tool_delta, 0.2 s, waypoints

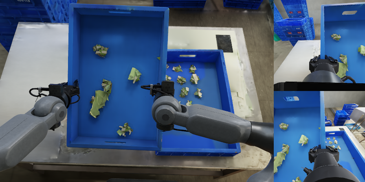R 105 916 481, 2 72 70, 100 1 -4, 14. L -273 913 497, 3 63 78, 100 0 -4, 18. Camera 1243, 0 90 44, 100 0 0

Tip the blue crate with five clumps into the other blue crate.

R511535486498509500486 L514534490497509501482
